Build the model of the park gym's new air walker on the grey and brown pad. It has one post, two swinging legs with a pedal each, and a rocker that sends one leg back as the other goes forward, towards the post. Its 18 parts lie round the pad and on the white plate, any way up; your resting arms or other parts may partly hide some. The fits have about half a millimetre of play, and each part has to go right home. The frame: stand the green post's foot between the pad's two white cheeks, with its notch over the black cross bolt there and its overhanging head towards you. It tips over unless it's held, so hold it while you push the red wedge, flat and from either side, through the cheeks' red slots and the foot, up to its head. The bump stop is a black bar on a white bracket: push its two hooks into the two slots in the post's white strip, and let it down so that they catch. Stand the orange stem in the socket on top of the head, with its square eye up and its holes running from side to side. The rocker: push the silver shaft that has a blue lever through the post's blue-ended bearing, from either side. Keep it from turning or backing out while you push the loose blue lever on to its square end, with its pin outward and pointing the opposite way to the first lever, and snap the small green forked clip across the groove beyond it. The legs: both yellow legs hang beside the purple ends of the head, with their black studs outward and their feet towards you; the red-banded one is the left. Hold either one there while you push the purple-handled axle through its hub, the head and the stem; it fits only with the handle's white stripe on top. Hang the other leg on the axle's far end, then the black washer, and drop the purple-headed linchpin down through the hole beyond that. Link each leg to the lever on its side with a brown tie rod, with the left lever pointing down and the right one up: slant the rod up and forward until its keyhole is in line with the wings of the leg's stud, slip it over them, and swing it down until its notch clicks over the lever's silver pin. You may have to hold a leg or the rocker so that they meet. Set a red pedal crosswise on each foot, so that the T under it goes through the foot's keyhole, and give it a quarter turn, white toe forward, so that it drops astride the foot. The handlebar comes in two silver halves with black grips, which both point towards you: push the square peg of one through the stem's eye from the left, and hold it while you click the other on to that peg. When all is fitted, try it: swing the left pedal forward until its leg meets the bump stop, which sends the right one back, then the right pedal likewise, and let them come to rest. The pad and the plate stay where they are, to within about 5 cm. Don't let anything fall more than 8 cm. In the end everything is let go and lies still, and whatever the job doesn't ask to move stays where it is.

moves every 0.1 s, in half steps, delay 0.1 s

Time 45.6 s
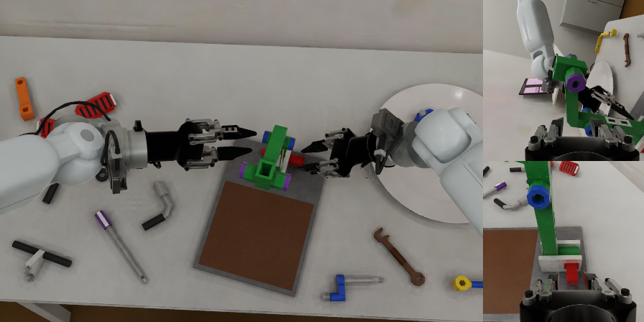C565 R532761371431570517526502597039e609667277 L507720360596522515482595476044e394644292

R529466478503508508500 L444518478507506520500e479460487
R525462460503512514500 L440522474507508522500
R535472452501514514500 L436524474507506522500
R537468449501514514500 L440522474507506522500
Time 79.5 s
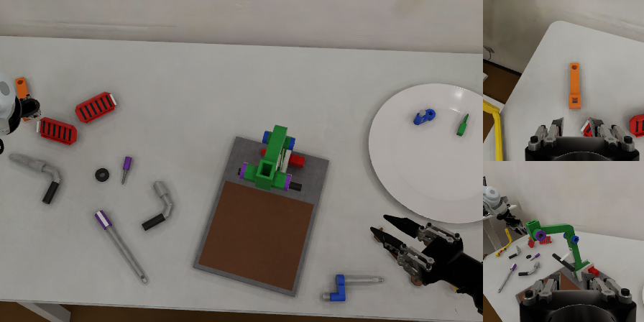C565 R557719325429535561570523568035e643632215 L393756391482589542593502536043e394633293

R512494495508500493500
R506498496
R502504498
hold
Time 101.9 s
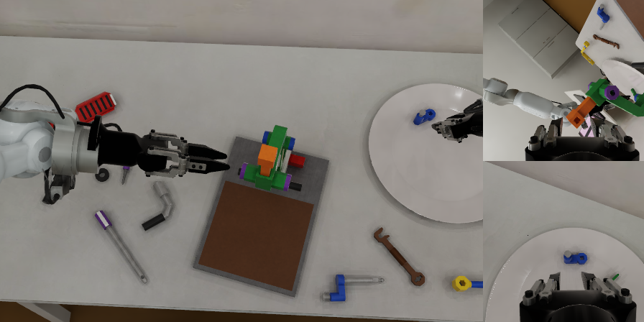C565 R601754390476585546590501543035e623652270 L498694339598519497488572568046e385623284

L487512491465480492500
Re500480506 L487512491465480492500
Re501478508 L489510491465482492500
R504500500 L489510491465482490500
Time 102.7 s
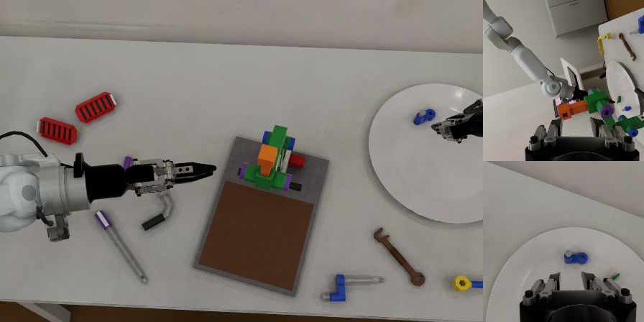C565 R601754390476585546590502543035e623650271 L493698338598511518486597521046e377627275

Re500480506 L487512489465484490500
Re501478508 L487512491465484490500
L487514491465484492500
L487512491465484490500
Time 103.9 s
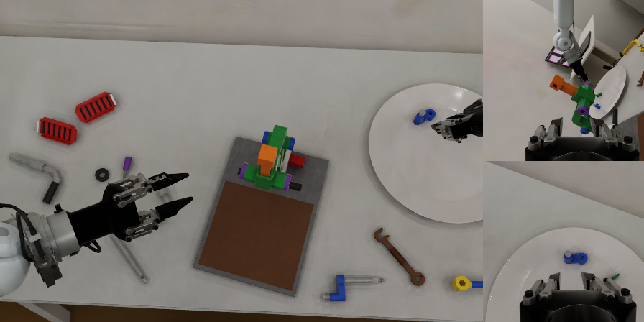C565 R601754390476585546590501544035e623645273 L484706334588514545513584447046e370629261

L485512491467486488500
L485510491469486488500
Re498484506 L487508493473488490500
Re498482506 L491506493477490491500
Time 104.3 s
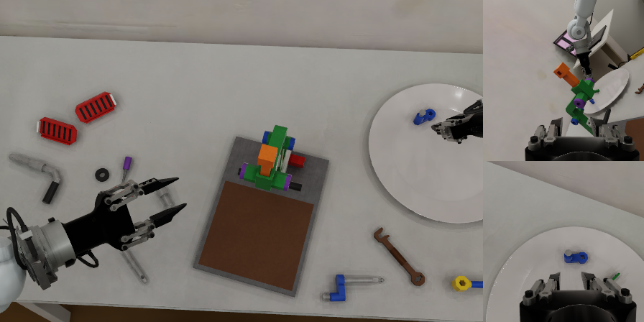C565 R601755390476585546590502543035e622645273 L480708333585518550527568432046e368629257

L492506495480490493500
L490508495479490491500
L490508495479490491500
L494506496488494495500
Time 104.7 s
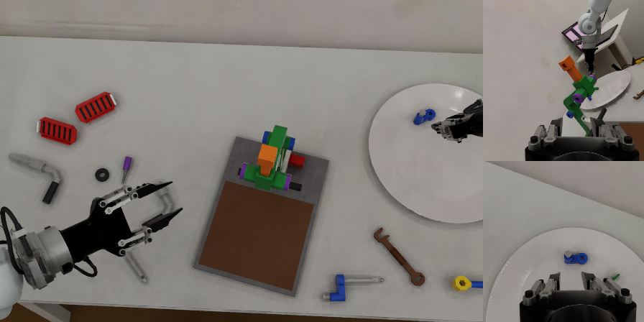C565 R601754390476585546590501543035e622644274 L478710332582521554536555424046e367629254

hold
hold
hold
hold
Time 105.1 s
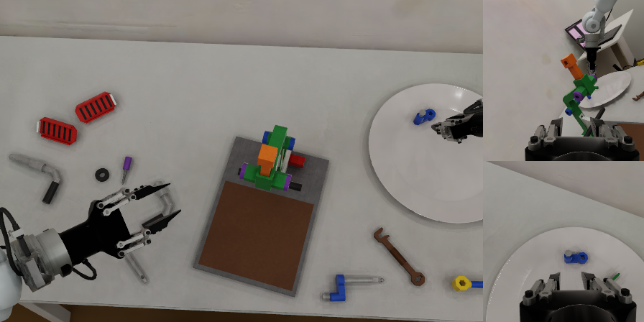C565 R601755390476585546590502543035e622643274 L478710332581521554538552423046e366629253

L492506497486494495500
L486510495471488488500
L482512493467484486500
L484512493467484486500
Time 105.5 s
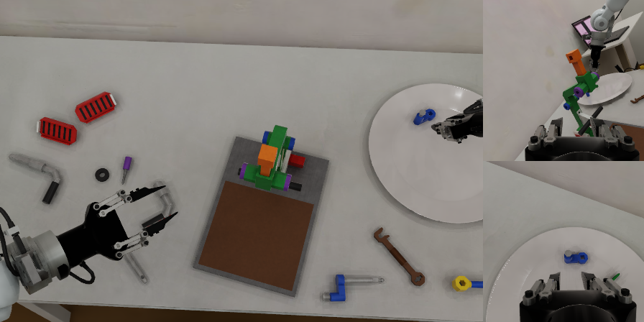C565 R601754390476585546590502543035e622643274 L476712331579524556545538419046e366629251

L483514491467484486500
L483514491469484486500
L483514491469486486500
Re498486506 L486512493473488486500
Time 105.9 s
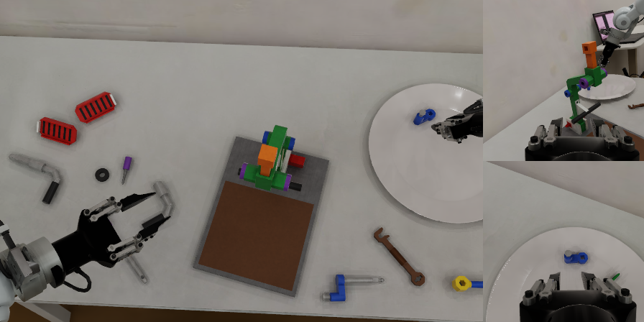C565 R601754390476585546590502543035e622643274 L472715329575530559558513419046e365630246

Re496484506 L488506497481490491500
L488508497484492493500
L490506497481492491500
L488508497481490491500
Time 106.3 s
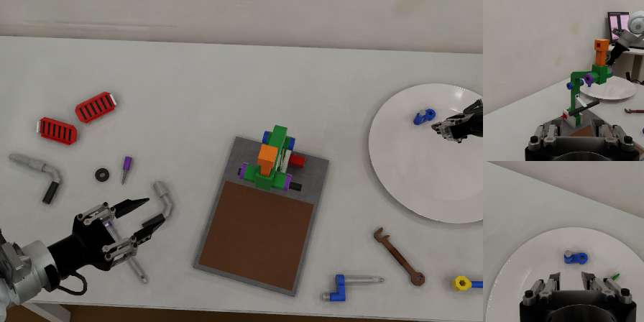C565 R601754390476585546590501544035e622642275 L470717328573534559564496423046e364630243

L490506499486492493500
L492506497487494493500
L496502498492496497500
L496502502
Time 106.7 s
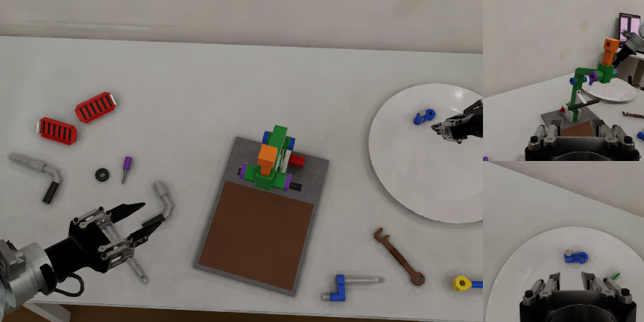C565 R601755390476585546590502543035e622642275 L468719327572536559567485427046e363630241

hold
hold
hold
R495510510
R487520521500498500500
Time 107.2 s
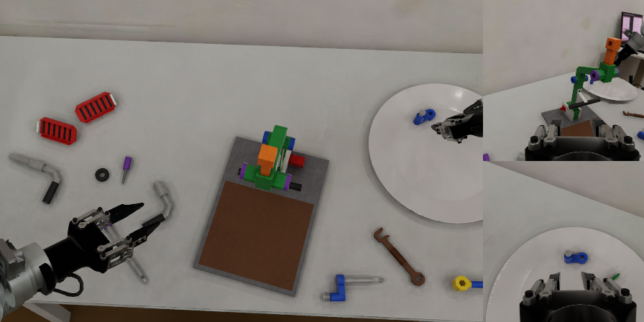C565 R601755390476585547590501543035e621642276 L468719327572537559567484428046e363631241

R478534528500494498496
R478536530500494498500
R480534525
R485530519
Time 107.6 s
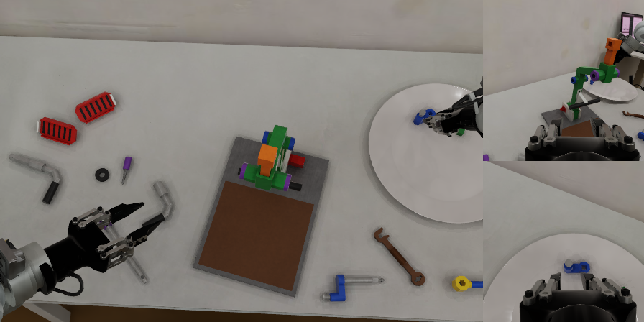C565 R598759396476585547589500546033e615646281 L468718327572536559567484428046e363631241

R489528513
R491524509498498500500
R492518507
R494516506
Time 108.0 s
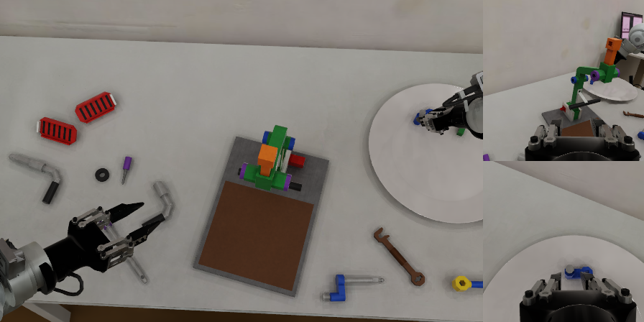C565 R596764399476585546589501546032e609650285 L468719327572537559567484428046e363631241

R494518502
R494518502
R494518502
R496512500
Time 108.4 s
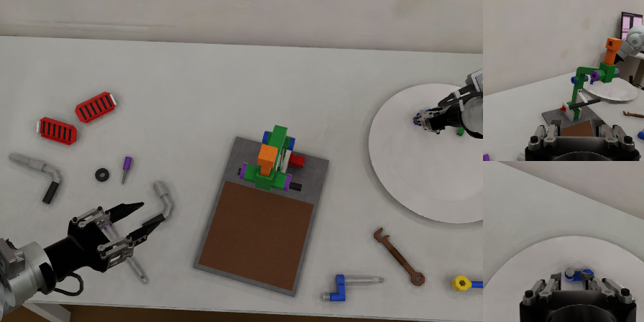C565 R596766400476586546589500546032e606652286 L468719327572537559567484428046e363631241

R496506498
hold
hold
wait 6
R500500500500500500467
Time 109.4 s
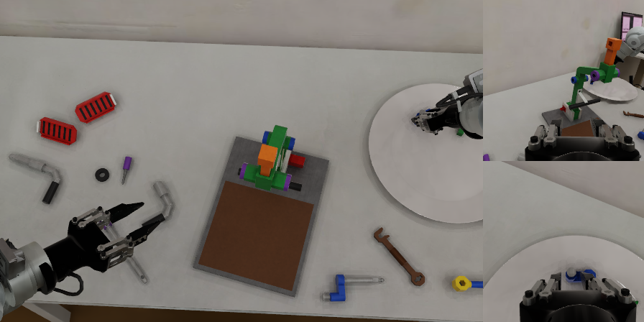C565 R595767400476586545589501547032e605653287 L468719327572537559567484428046e363631241

R500502500500500500467
R500502500500500500478
R500500500500500498485
R500500498500500498485
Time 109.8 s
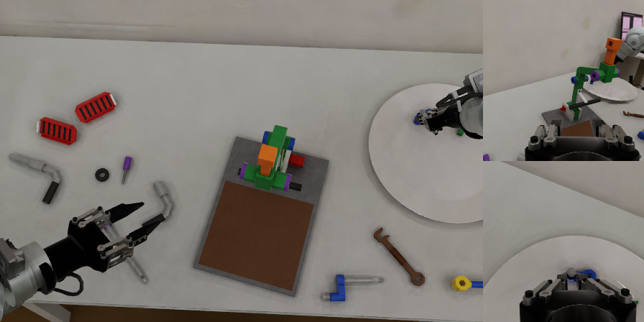C565 R595767400476586546589500546016e605653287 L468719327572537559567484428046e363631241

R500500498500500500485
R502488500
R504476500
R502458502
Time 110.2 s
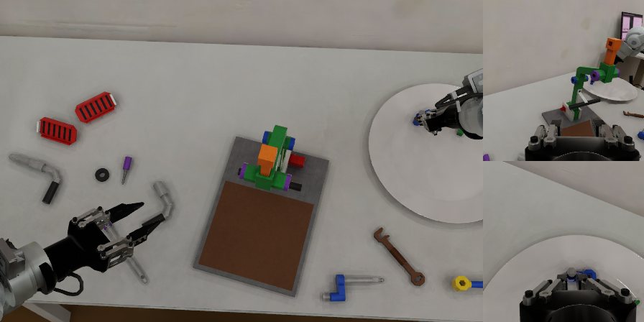C565 R595766400476586545589501547016e606652287 L468719327572537559567484428046e363631241

R504446504
R504450504
R504458506
R504476502
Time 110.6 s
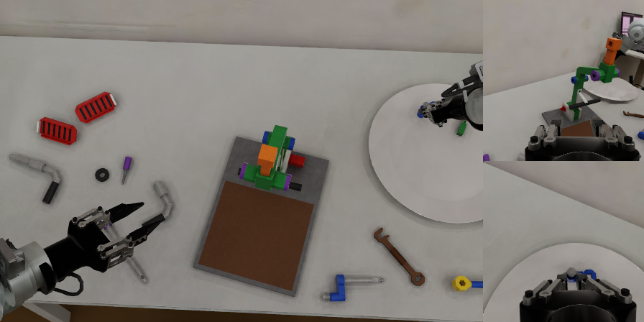C565 R595758400475586545589501546016e610647285 L468719327572537559567484428046e363631241

R502488502
R504498500
hold
hold
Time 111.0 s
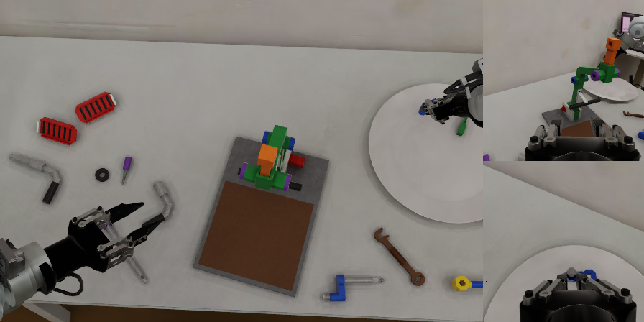C565 R595756400475586545589501546016e611645285 L468719327572537559567484428046e363631241

hold
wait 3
L516510493500506504500
L531518488501512508500
L549530481499518512500
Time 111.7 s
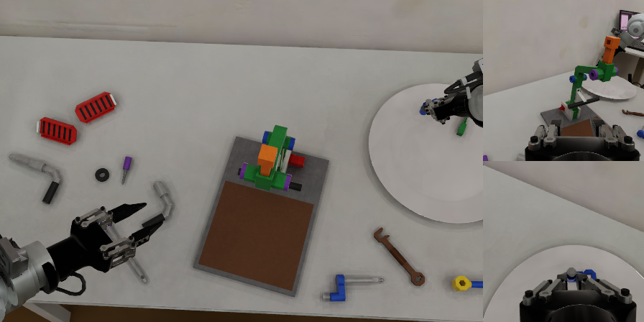C565 R595756400476586545589500546016e611645284 L470719327573538557566486426046e364630244

L557538478499520516500
L547530483499516512500
L547528481499516512500
L553536480501520514500
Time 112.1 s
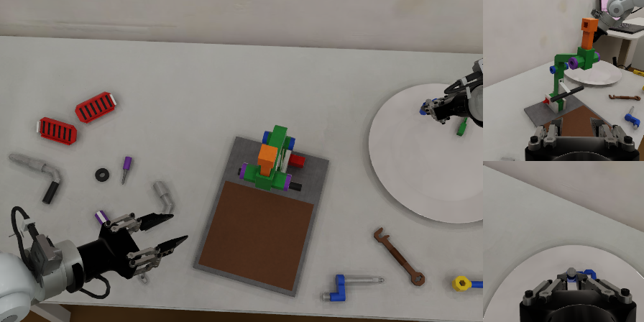C565 R595756400476586546589500546016e611645284 L480726324575545548558491419046e369628258

L557534480501520514500
L553538480499518514500
L559538478501520514500
L557536478501520514500
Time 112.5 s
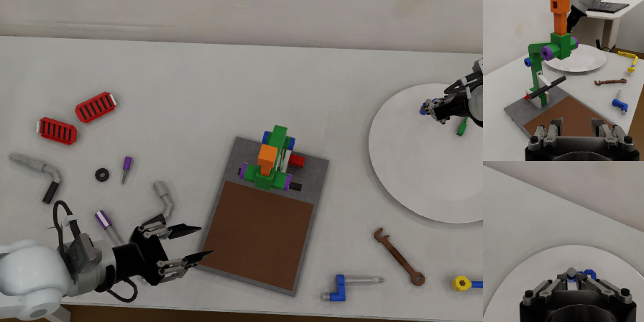C565 R595756400476586546589500546016e611645284 L491733320576553538546497412046e376627273

L557536478501520512490
L559538478501518512490
L555538478501518514493
L557536478503518514500
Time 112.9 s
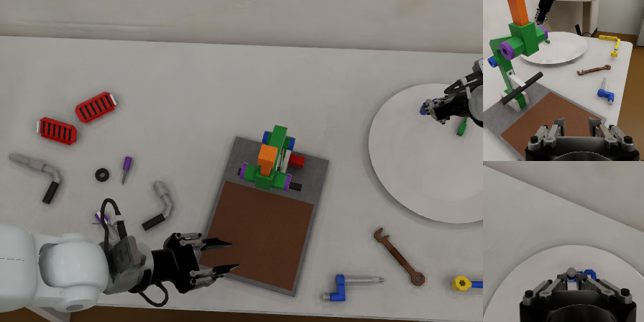C565 R595756400476586546589500546016e611645284 L503740316575560528534501406037e387629287

L557536480503518514500
L557536478501518512500
L557536480503518512500
L557538480503518512500
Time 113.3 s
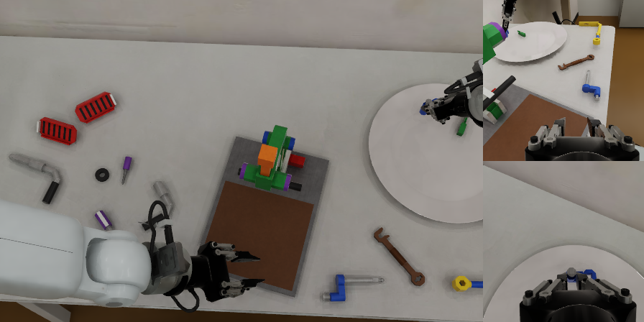C565 R595756400476586546589500546016e611645284 L514747312572567519521506402037e400632298

L557536478503516512500
L547532483503514512500
L539526483503512508500
L531520488502508506500
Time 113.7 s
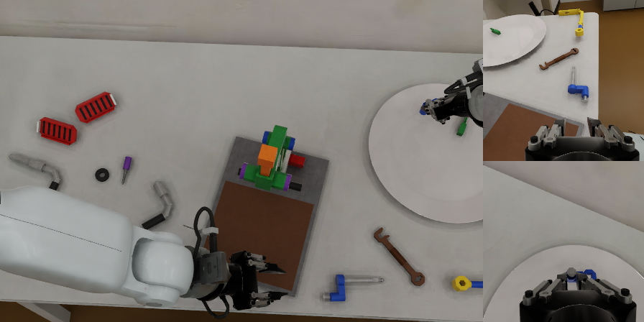C565 R595756400476586546589500546016e611645284 L525754308568572513509509401037e413635305

L525518488500506506500
L522514493500506504500
L512508495
L508508495500502502500
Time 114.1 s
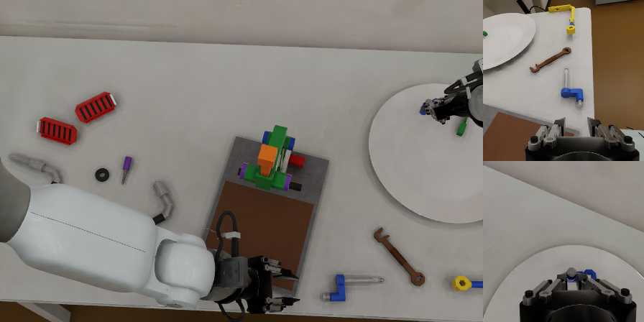C565 R595756400476586546589500546016e611645284 L529757306566574511504510401037e420637308

L510508493500504504500
L514508493
L512508495500504502500
L512510493500504504500
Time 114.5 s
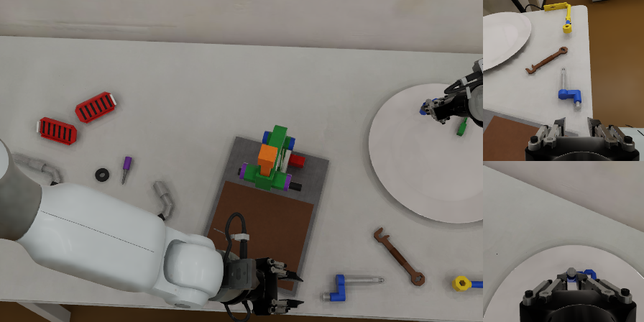C565 R595756400476586546589500546016e611645284 L532758305565575509502511401037e423638309

L510508495
L506504496
hold
hold
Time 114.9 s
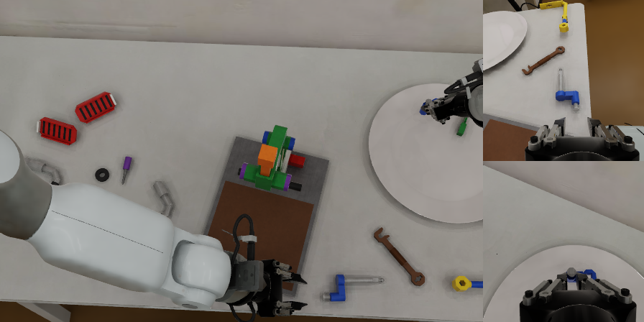C565 R595756400476586546589500546016e611645284 L533759305564576509500511401037e425639309

hold
L514510499
L528518502500498500500
L544524501502496500500
L542526503502496502500
L538522499500496500500
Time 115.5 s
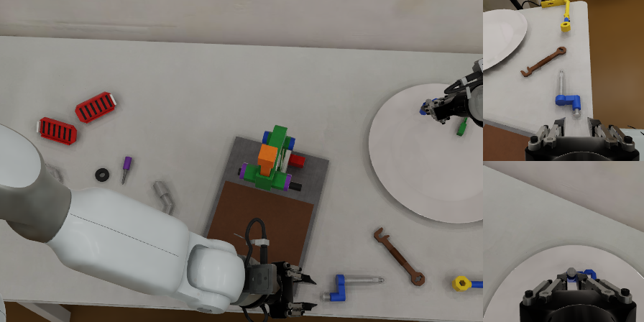C565 R595756400476586546589500546016e611645284 L539763305563577510502512401037e430643310

L528518506500498500495e514536495
L520520503500498500495e506536494
L518516503
L514512501
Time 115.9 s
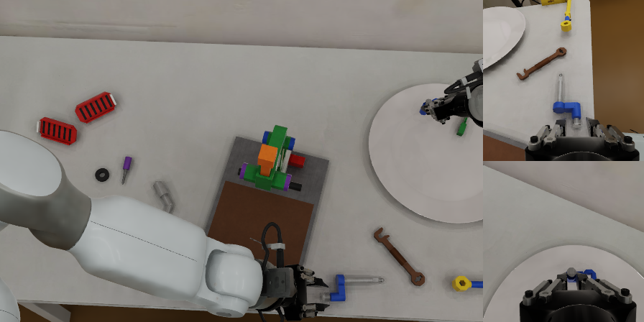C565 R595756400476586546589500546016e611645284 L544767305563577511504512401033e433649309

L510506503
L508506501e494522494
L510510499e493528492
L510512501
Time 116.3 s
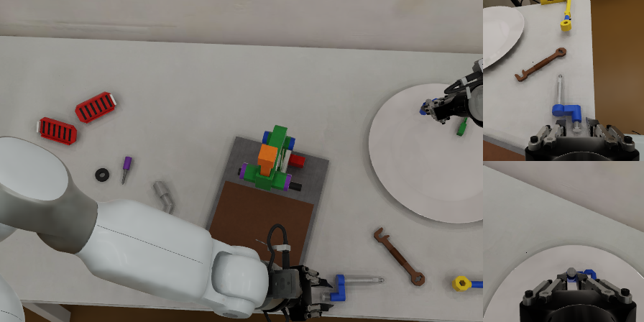C565 R595756400476586546589500546016e611645284 L546769306563577512504512401032e434652309

L508512503
L506506502
L504500498
Le492512495
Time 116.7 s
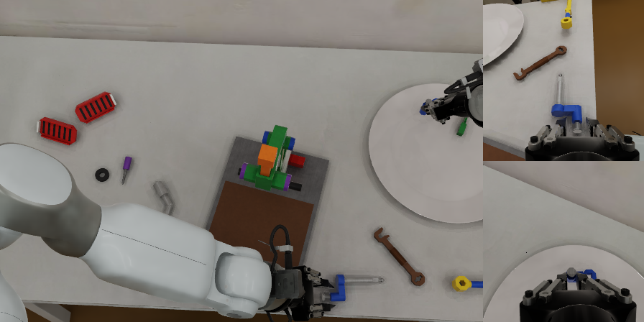C565 R595756400476586546589500546016e611645284 L547771306563577512504512401032e435655308

Le492512495
hold
hold
hold
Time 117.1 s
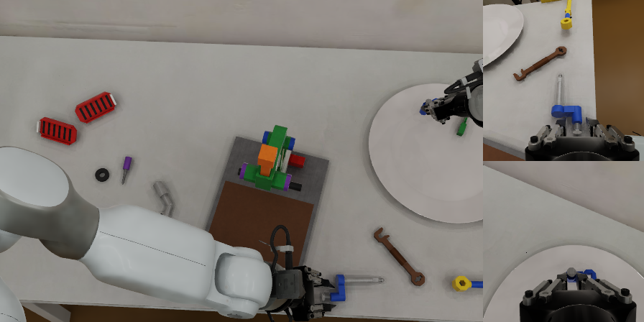C565 R595756400476586546589500546016e611645284 L547771306563577512504512401032e434656308

L502500500500500500468
L500500500500500500468
L500500500500500500480
L500500500500500500485
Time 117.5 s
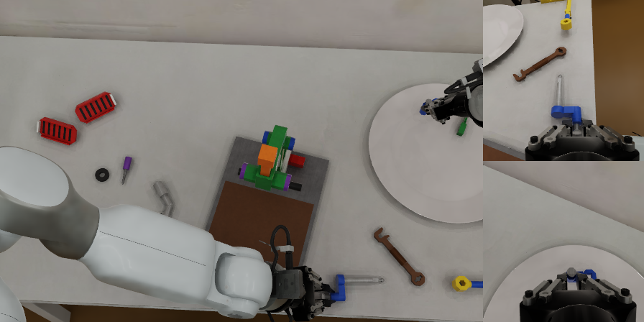C565 R595756400476586546589500546016e611645284 L548770306563577512504512401016e434656308

L500500500500500500485
L500502500500500500485
L498490500
L498476502
L500458502
L504448502
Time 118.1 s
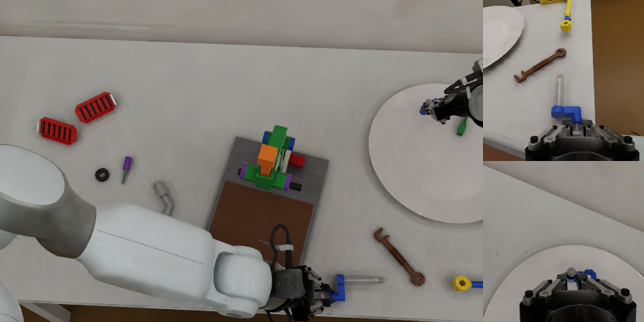C565 R595756400476586546589500546016e611645284 L547768306563577511504512401016e432655308

L504452502
L502462502e482490499
L500480500e486500497
L502492498
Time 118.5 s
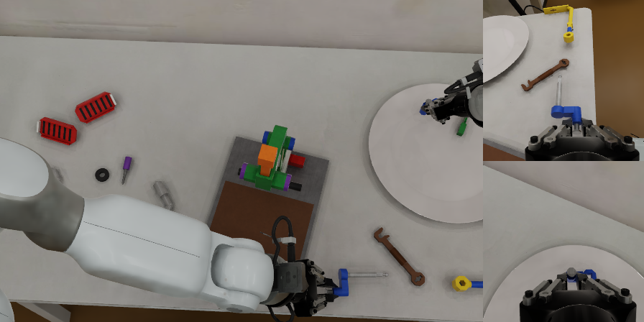C565 R595756400476586546589500546016e611645284 L547760306563577512504512401016e430651308

L502500496
hold
hold
R492496495498502506490 L491494513508502499490
R483490489499504514490 L480490525516504497490
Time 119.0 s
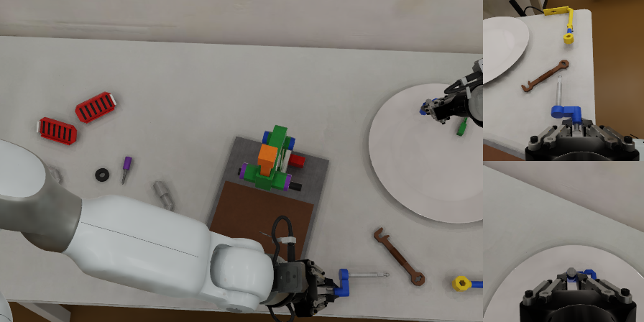C565 R595756400475586545589501546016e611645284 L547759306563577512504513401016e428651308

R475484482500508524490 L463486541524504494490
R470480476498510530490 L451482547530506494490
R483490479499506520490 L466488530520504497490
R483490479499508520490 L468488530520504495490
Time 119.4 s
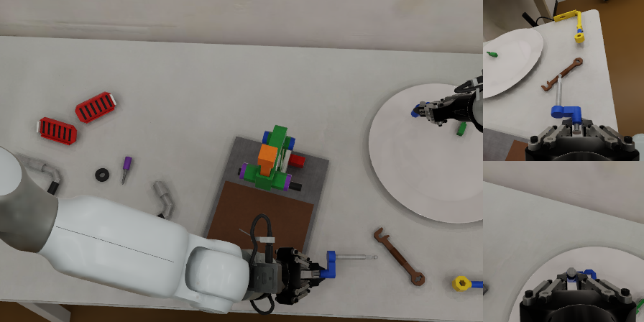C565 R590753397465581546590515542016e615645280 L540756314566571522501529404016e423648307

R470484476498510528490 L463480541528506492490
R479488479497508522490 L458488537522502497490
R480488477497508522490 L462486535522504497490
R470482474498510528490e521496477 L459480543528508492490
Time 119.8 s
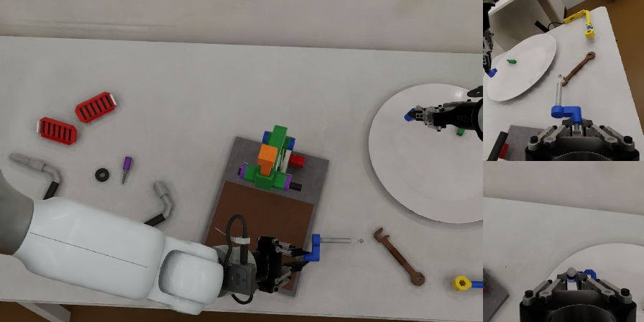C565 R585750393455575548588530536016e620646276 L534753321570564531499545410016e417645305

R478488477497508522490e517494483 L458488539522504495490
R482490475497506520490 L458488539522502497490
R470480476500508528490 L457478545530504494490
R478486477499508522490 L458486539522502497490
